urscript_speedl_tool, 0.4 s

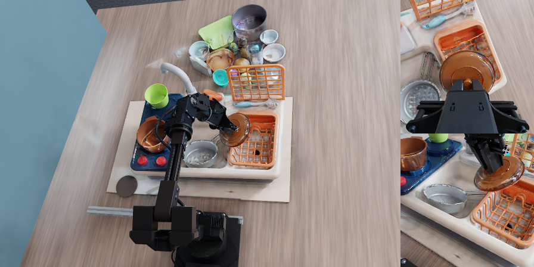R -130 768 457, 36 93 11, 80 -25 -54, 15. Camera 976, -22 84 50, 97 25 0

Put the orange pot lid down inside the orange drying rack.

speedl(in_tool([0.000, 0.046, 0.094, -0.10, 0.07, 0.09]), a=5)
rq_move(255)
